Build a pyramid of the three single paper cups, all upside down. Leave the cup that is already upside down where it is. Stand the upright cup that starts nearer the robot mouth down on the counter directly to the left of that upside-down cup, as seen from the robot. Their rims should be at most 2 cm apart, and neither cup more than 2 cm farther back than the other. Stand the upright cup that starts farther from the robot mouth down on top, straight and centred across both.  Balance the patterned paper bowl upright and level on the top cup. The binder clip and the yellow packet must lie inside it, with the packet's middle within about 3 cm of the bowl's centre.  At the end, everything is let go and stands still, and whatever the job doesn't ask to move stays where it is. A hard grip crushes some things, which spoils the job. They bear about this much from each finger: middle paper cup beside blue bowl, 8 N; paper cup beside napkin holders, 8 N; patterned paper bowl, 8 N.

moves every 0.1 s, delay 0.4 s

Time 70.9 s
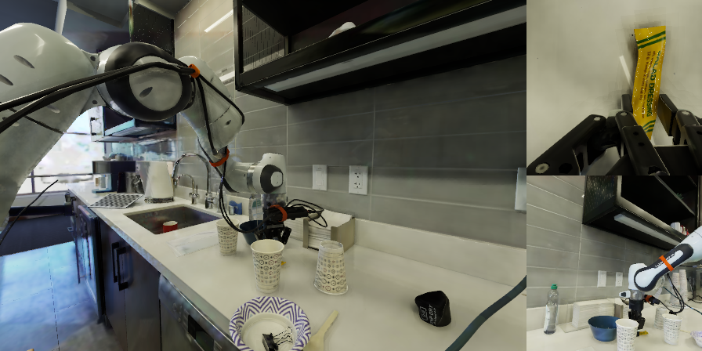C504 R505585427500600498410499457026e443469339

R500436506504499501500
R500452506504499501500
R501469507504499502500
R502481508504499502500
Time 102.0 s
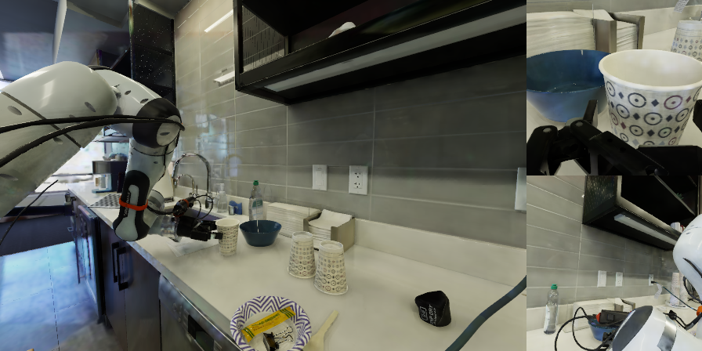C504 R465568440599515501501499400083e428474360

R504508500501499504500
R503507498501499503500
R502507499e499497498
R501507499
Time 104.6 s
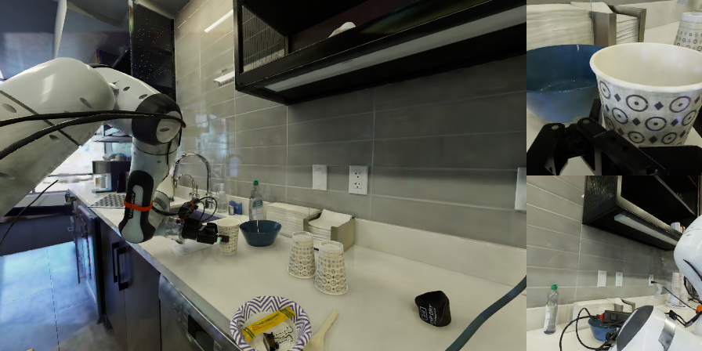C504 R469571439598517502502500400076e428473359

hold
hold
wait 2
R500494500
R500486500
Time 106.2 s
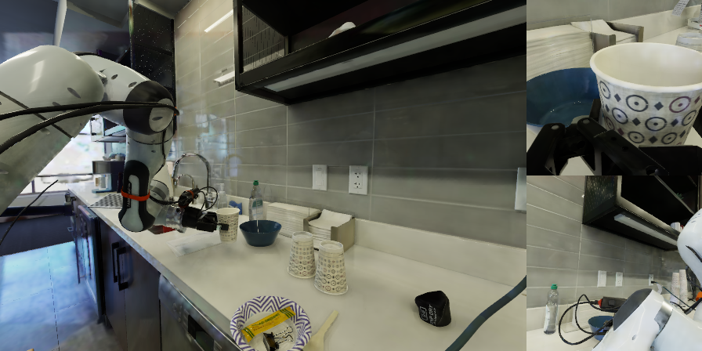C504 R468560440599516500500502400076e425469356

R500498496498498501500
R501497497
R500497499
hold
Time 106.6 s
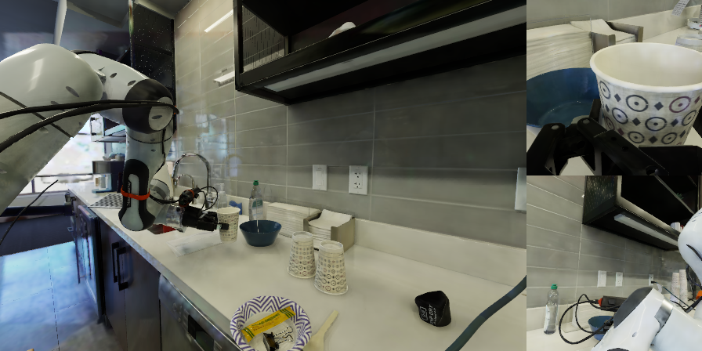C504 R468560440599517500500501400076e425468356

hold
hold
hold
hold
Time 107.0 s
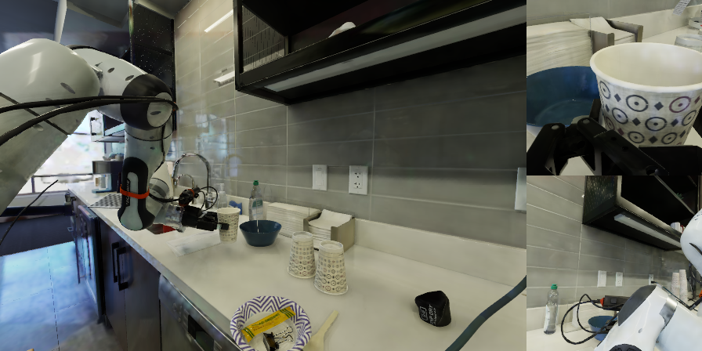C504 R469560439598518501501499400076e426467354

hold
hold
hold
hold
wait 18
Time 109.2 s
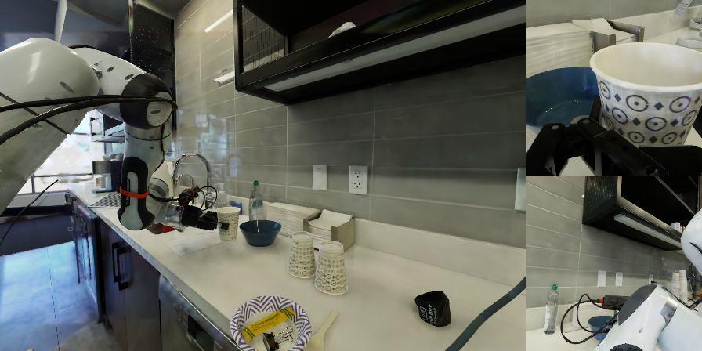C504 R469559439598518502502499400076e426467354

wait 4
R500511499
R500522499
R500529499
R500532499
R500527500
R500521500
R499512501
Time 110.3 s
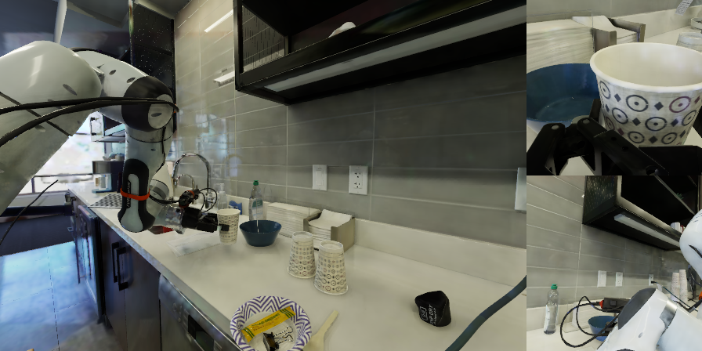C504 R469562439598517502502498400076e426468355

R499505501
R499501500502501500508
R499501500502500500508
R499501499502500500506
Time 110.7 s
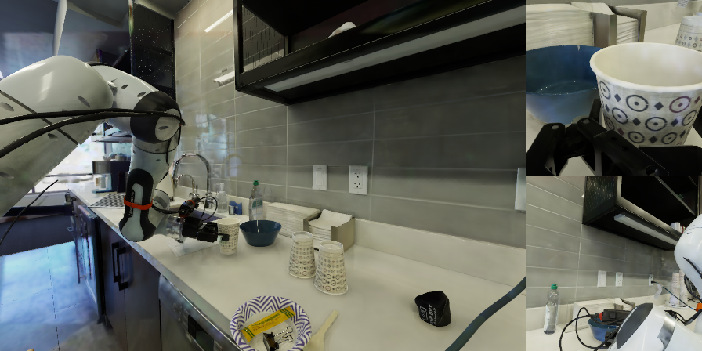C504 R469571439598518502502497400076e428473359

hold
hold
hold
hold
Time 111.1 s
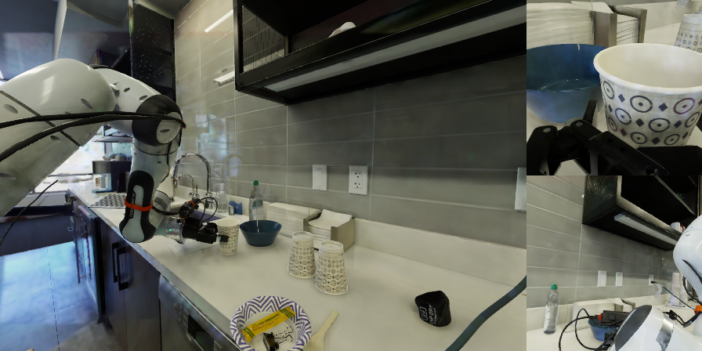C504 R469571439598517502502498400083e428474359

hold
hold
hold
hold
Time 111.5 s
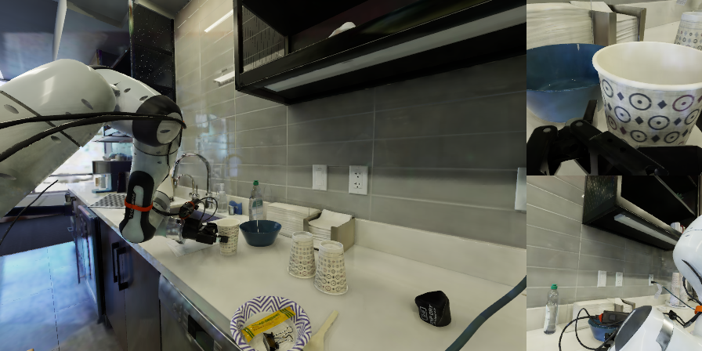C504 R469571439598517502502499400083e428474360

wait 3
R500499499500500500492
R500499500500500500492
R500499500500500500494
hold
R500491500
R500484500
R500474500
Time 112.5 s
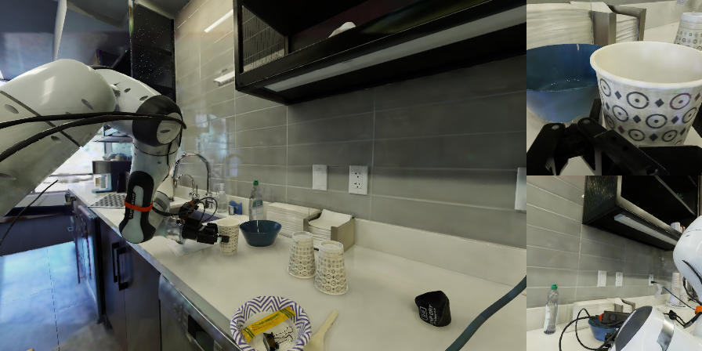C504 R469571439598517502502499400075e428474359

R501466499
R502466497
R502470494
R501480493497501502500
R501489493497501503500
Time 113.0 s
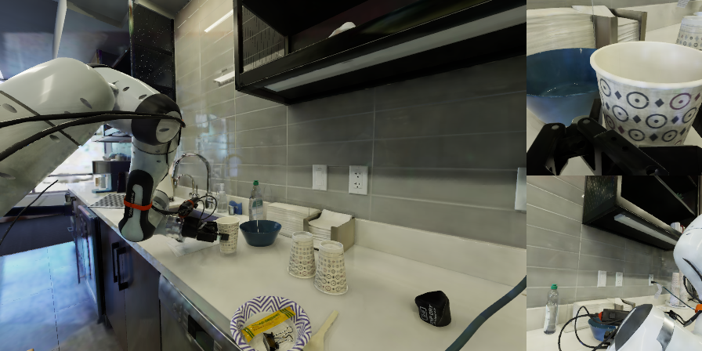C504 R468568440599516502502501400075e428473359

R501495493497501504500
R501498494496501504500
R501499494496501504500
R501499495497500504500
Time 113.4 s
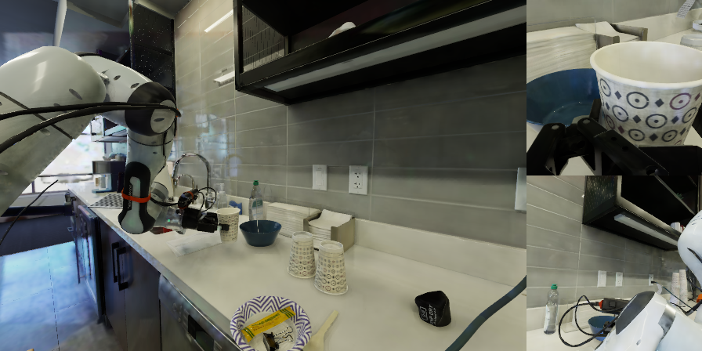C504 R468560441599514503502502400075e426469356

R501498496498500503500
R501497497
R500498498
hold
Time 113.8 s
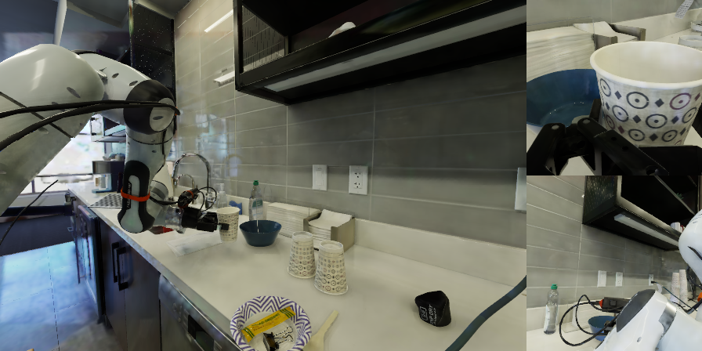C504 R468560440599515502502501400075e426468355

hold
hold
hold
hold
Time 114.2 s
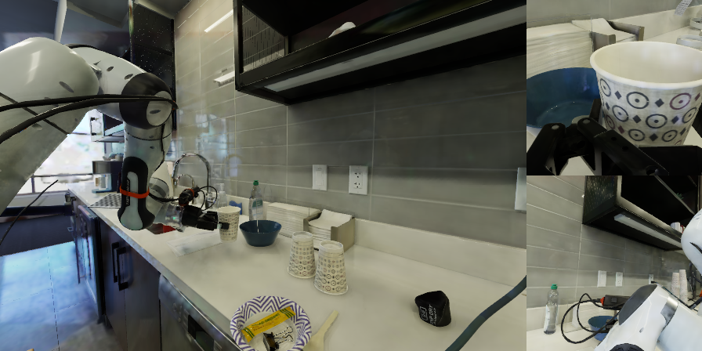C504 R469559439598518502502500400075e426466354

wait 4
R501512502
R501523502
R501530502
R501533503
R501528505
R501521507502500498500
R501512507502500497500
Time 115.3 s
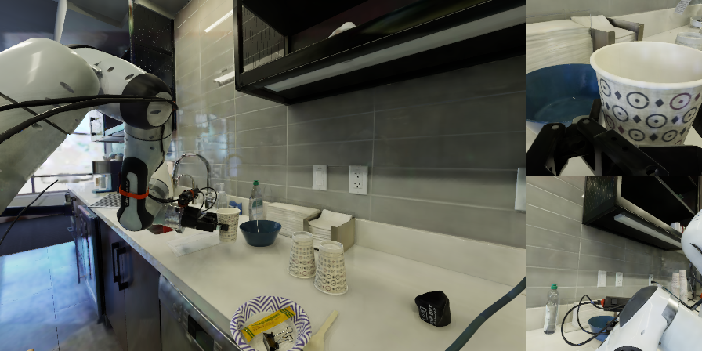C504 R468562438598519502502499400075e426467354

R501505508503500497500
R501501507503500496508
R501500507503500496508
R501500506503500496506
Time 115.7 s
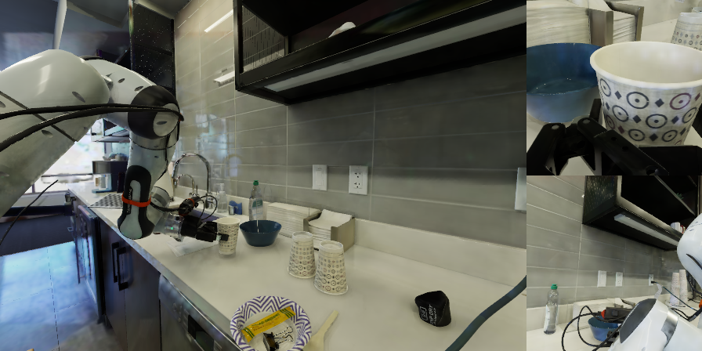C504 R468570437598521501502497400075e428471357

R501500506503500496500
R501502505502500497500
R501502504
R501502502
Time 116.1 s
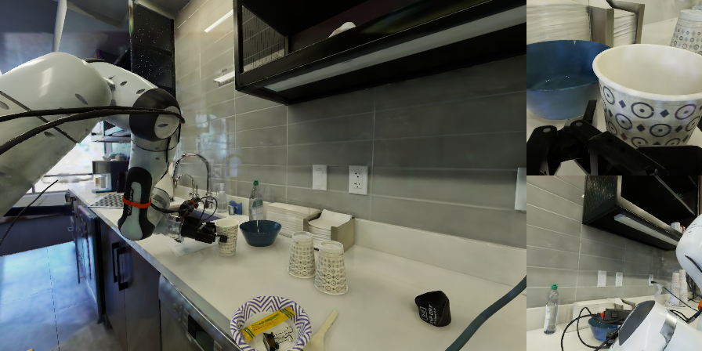C504 R468570438598520502502498400083e428472357

hold
hold
hold
hold
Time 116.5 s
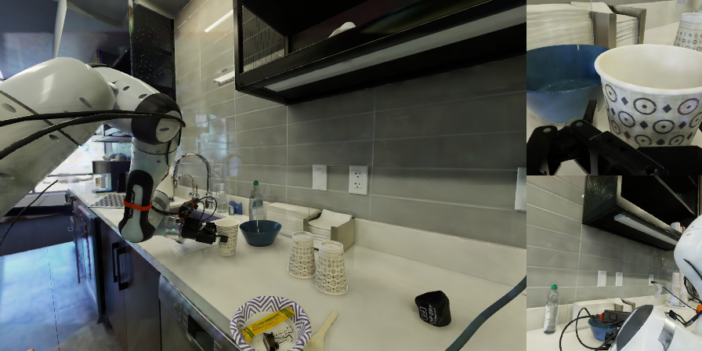C504 R468571439598517502502499400083e428473359

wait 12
R500498498
R500498498
R500498498
R499499497
R500500498
R500501498
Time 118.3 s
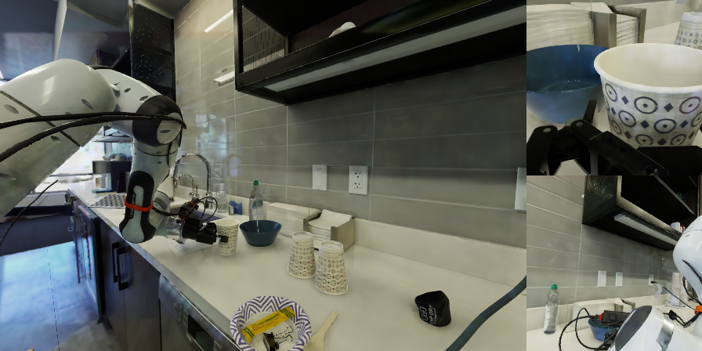C504 R469571439599517502502500400083e428474359

hold
hold
hold
hold
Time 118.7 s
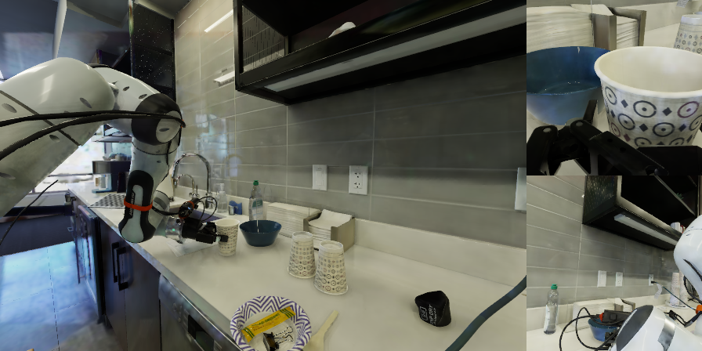C504 R469570439599517502502500400083e428473359

hold
hold
hold
hold
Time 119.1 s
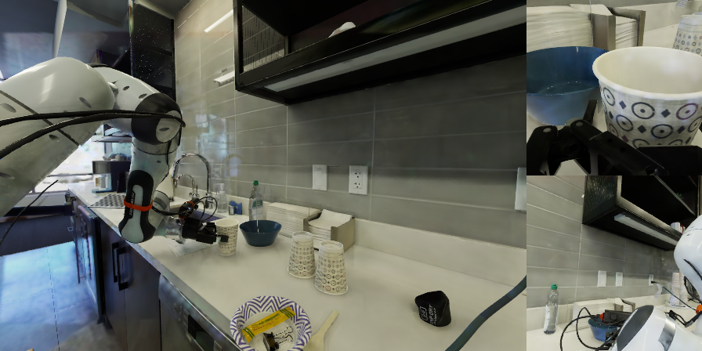C504 R469570439598517502502500400083e428473359

hold
hold
R500502499
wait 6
R500501500500501500492
R500501500500501500492
R500500500500500500494
hold
hold
hold
hold
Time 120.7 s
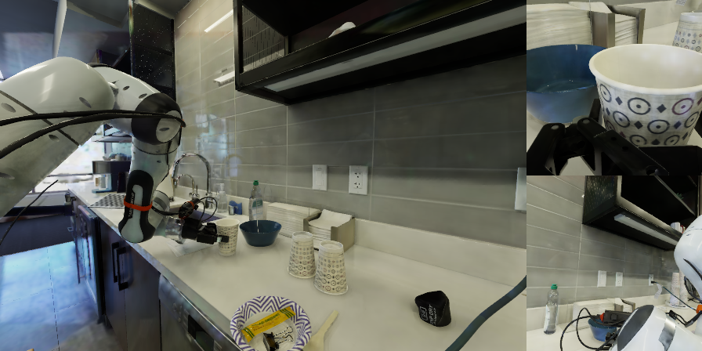C504 R469571438598518502502499400076e428473359

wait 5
R500493500
R500485500
R500475500
R500466500
R500466499
R500470498
R500480497
R500488496
